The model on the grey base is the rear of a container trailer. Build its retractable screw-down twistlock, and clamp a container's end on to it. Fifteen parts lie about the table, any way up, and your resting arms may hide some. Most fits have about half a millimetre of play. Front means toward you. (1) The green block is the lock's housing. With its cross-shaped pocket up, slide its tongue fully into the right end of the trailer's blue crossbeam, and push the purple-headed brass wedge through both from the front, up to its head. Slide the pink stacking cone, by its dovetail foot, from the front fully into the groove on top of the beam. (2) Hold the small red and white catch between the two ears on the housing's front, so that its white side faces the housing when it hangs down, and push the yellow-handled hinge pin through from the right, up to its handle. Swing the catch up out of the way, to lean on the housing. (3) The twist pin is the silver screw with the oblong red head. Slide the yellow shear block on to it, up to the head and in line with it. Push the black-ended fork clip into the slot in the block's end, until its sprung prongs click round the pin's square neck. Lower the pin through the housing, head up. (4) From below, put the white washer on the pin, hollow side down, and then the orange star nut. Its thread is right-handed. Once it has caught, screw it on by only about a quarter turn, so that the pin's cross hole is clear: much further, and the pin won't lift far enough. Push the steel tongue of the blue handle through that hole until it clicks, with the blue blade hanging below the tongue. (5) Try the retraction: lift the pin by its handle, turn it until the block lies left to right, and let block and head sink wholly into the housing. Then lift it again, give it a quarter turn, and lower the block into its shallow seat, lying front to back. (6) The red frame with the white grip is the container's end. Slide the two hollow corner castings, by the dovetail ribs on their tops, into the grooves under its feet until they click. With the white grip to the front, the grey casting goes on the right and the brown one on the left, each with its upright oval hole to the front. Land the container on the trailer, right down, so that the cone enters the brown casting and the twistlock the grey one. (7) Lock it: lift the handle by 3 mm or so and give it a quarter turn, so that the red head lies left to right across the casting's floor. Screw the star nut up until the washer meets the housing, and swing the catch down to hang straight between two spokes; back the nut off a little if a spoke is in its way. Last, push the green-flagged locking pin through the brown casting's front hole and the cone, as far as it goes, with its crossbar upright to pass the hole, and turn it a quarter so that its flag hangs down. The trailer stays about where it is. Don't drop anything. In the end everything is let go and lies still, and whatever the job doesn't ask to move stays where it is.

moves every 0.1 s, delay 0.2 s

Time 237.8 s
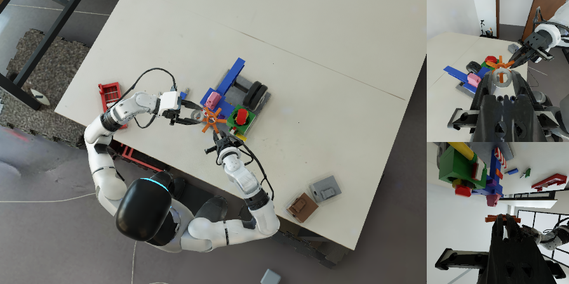C577 R502793326470554579409509460009e537777255 L492781333594531488488497401039e413783318

L511498500502498503490
L508500500502499503490
L508500500503499502490
L507500500503499502490
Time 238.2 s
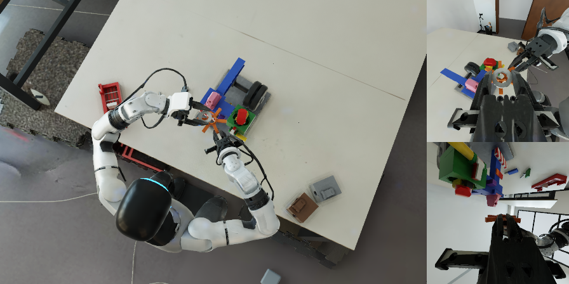C577 R502793326470554579409509460009e537777255 L497781332592537489489497401039e419780320

L507500500503499501490
L507499499503500501490
L507498499
L504496500
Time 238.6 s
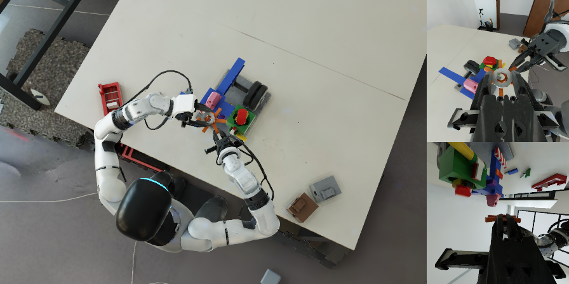C577 R502793326470554579409509460009e537777255 L499784332591540490490498401039e421780320

L503494501
L502493501
L502493501
L501492501
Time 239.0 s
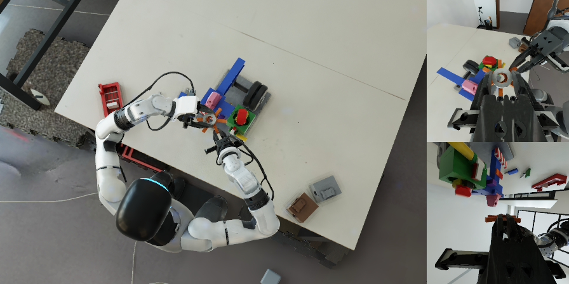C577 R502793326470554579409509460009e537777255 L500785331590541490489499401039e422780320

L501492501
L501494500
L501495500
L501496500
L500497500
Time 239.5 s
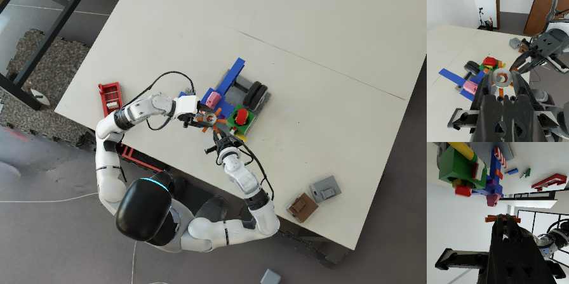C577 R502793326470554579409509460009e537777255 L500784331591541490489500401039e422780320

hold
hold
hold
hold
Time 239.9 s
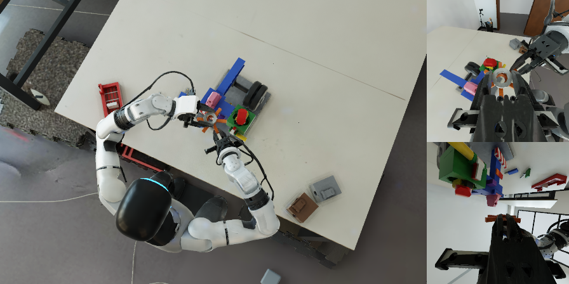C577 R502793326470554579409509460009e537777255 L501783331591540490489501401039e422780320

L502500501
L503500501501500499490
L503500501
L502501500
L501503499
L501503499
L500503499
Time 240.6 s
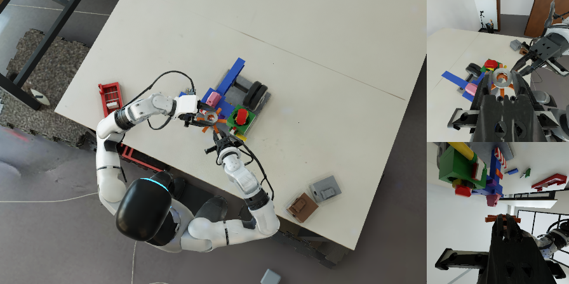C577 R502793326470554579409509460009e537777255 L501782332592539491489502401039e423780320

L500503499
L500502499
hold
hold
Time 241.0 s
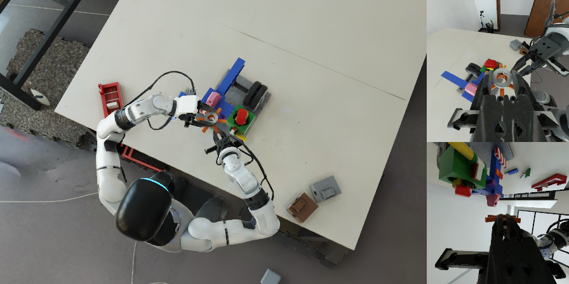C577 R502793326470554579409509460009e537777255 L501783332592539491489502401039e423780320

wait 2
L500502500
L500503500
L500503501
L500503501
L500504500
L501504500
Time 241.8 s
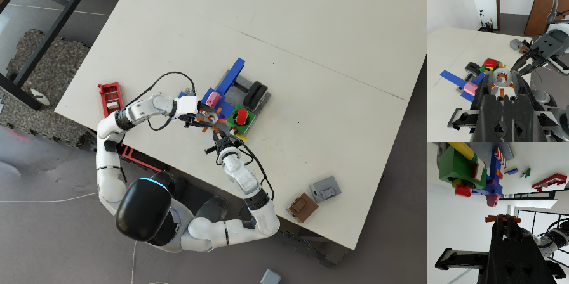C577 R502793326470554579409509460009e537777255 L501784332591539491489501401039e422781320

L501504500
L501504501500500500490
L500503500
hold
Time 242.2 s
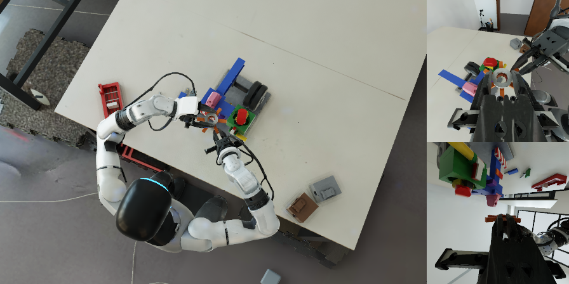C577 R502793326470554579409509460009e537777255 L501786332591540491489501401039e422782320

R500499500
L500500500
R500498500 L500501500
R500498501 L500502500
R499498500
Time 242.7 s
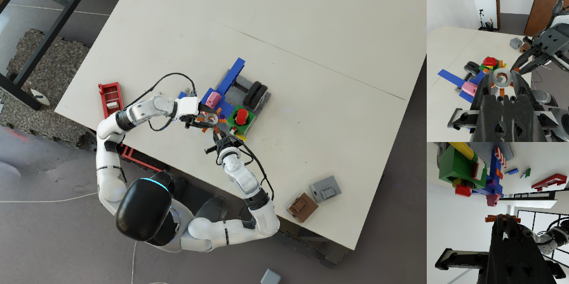C577 R502793326470554579409509460009e537777255 L502786332591540491489501401039e422782320

hold
R500499500 L500500500
R500500500 L500499500
hold
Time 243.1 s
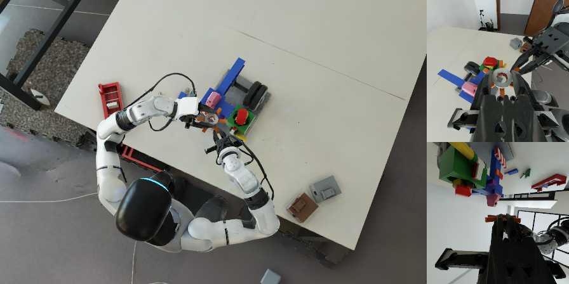C577 R502793326470554579409509460009e537777255 L502786332591539491489501401039e422782320

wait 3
L500499500500500500514
L500499500500500500510
L500499500500500500508
R501502499
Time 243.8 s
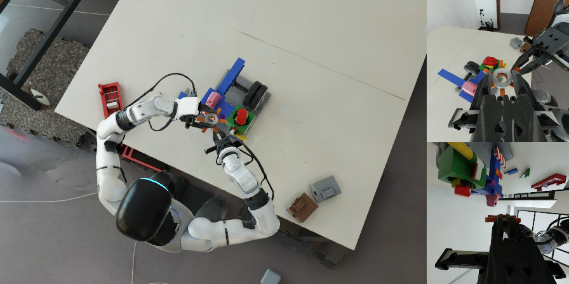C577 R502793326470554579409508459009e537777255 L502786332591540491489501401044e422782320

R501502499 L492496500
L484493501
L478490500
L478490499
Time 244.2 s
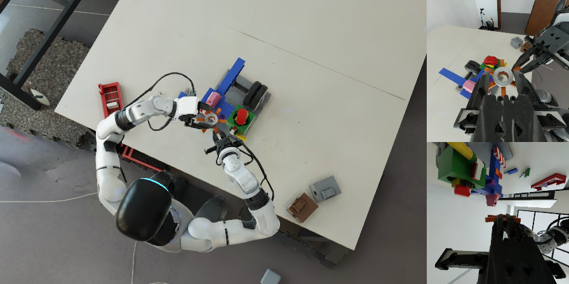C577 R502793326470554579409508459009e537777255 L500786332591540492490502400048e421782320

L486494499
L494497498
L498500498
hold
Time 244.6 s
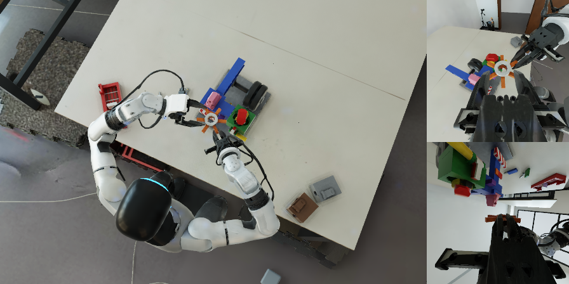C577 R502793326470554579409508459009e537777255 L494783333591540492490502401048e416780319

hold
hold
hold
hold
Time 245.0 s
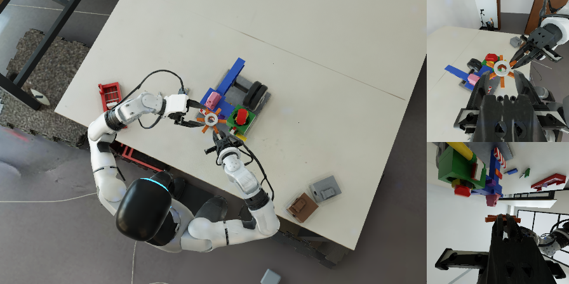C577 R502793326470554579409508459009e537777255 L494783333591540491490502401048e416780319

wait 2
R494506501499502504491 L497497513505497495500
R488513502499505508491 L494494525510493491500
R479522500499508509491 L489495542522488488500
R474529497500511507491 L486497552530484487500
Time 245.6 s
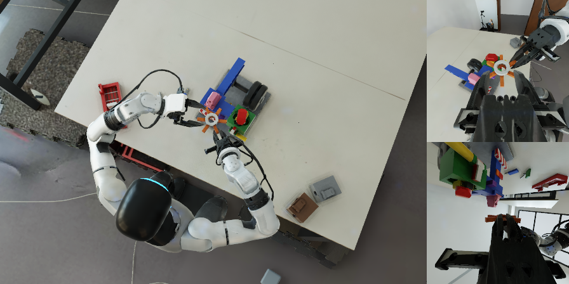C577 R502794326471553579408507462009e537779255 L493783334592537493491503400048e415781319

R476532491500512504491 L485506551536484490500
R480533487500513502491 L487510544539485493500
R489534484500515500491 L488518535541487497500
R494535482500515500491 L490525528541488499500
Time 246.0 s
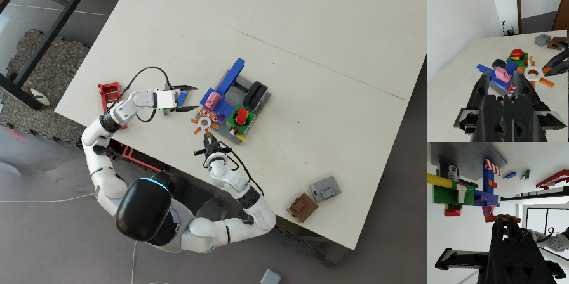C577 R494805325479552583403500475009e535788258 L488785351595523520511534407048e410788316

R505536486500517499491 L492534517541491500500
R509535489500518499491 L493541510541493500500
R514533498499519499491 L492549499538498502500
R515532503498520500492 L493554490535502504500
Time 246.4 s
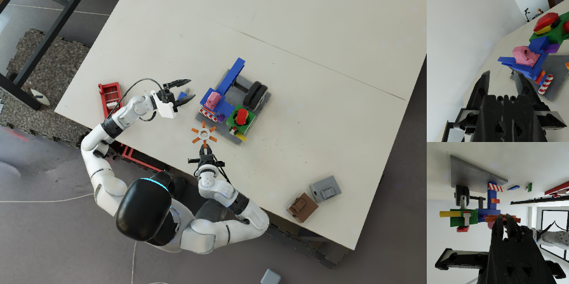C577 R494820319498554584400499498009e531801256 L483798362590504544526576440048e408798312

R518528508497521499491 L499555478528510506500
R518525508497521499491 L506555470522515509500
R518521507496521500491 L518549462516521512500
R516520505496522500491 L529541457514525514500
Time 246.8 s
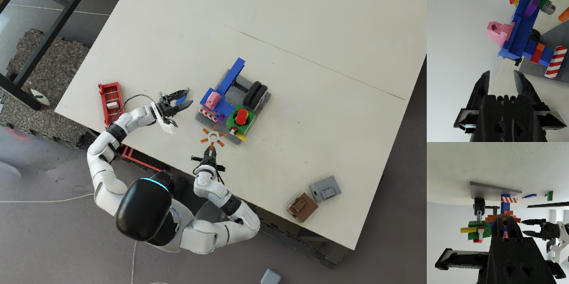C577 R500829321517556581402500521009e526809255 L481814359591493540521592467048e411805310

R515516504496522501491 L534529460512525515500
R515514504497522501491 L532525465511522515500
R515511503497522501491 L519516478506514510500
R514507504498522501491 L508511488502507506500
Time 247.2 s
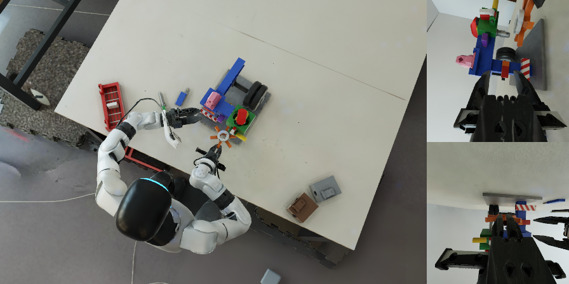C577 R507837323540561568413501550009e519814259 L492826345599504511498599483048e420805312

R514503508500521502491e489499518 L501506494500503503500
R514501512502521503491e485500518 L502502495
R510500518502516503491 L503501495
R507500523502511502491 L503501495
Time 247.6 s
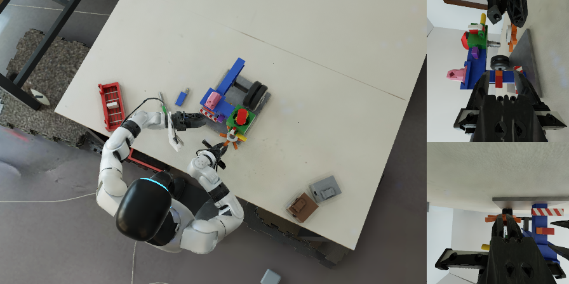C577 R514839326557562554431501572009e514815265 L494828343599508507493599485048e423805313

R507496525503505499491 L502501497
R503497523503501499491 L502500498
R499497515e502489512
R496497508e503492508
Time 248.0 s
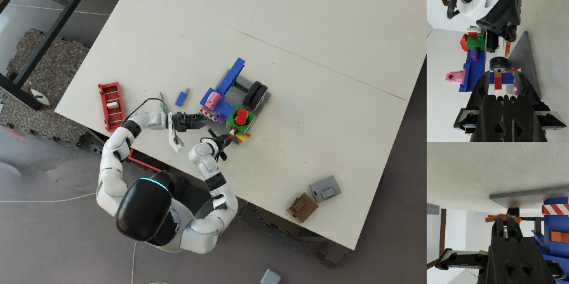C577 R517839332561562548439499579009e511814270 L494829342599509505492599485048e423805313

R492500503
R490501501
R492499502
R492499502
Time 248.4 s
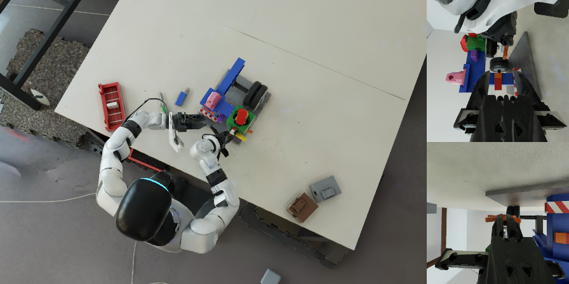C577 R518838335563561549440498580009e511812272 L494829342600509505492599485048e423804313

R494498502
R496498502
R497498502
hold
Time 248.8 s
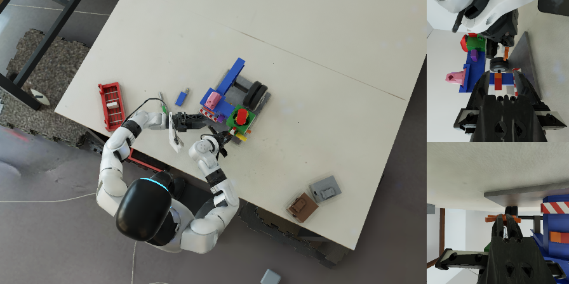C577 R517838335562561550438498579009e511812273 L494829342600509505492599485048e423804313

hold
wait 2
R501498498499500499491
R501497496498499498492
R501495497500498496491
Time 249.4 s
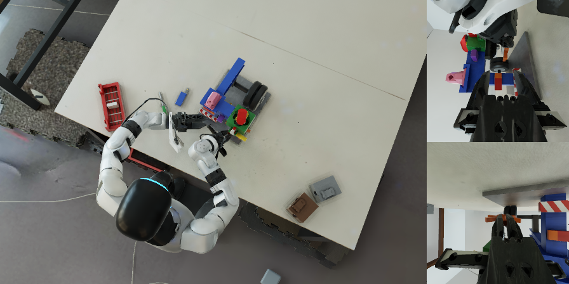C577 R516838335561561551438498578009e511811273 L494829342600509505492599485048e423804313

R502494499502499494491
R502495500504500494491e505494502
R503495500505501493491e506493503
R502498500504500495491
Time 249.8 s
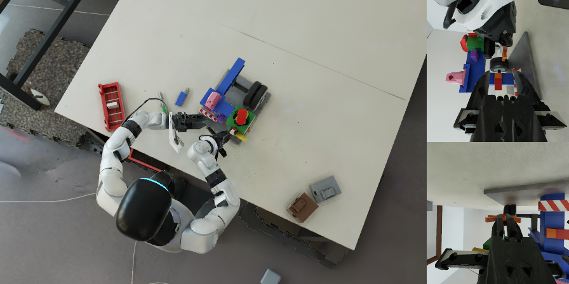C577 R516837335563558552436500577009e512811273 L494829342600509505492599485048e423804313

R501500499502500496491
R503499499
R503499500
R503498500
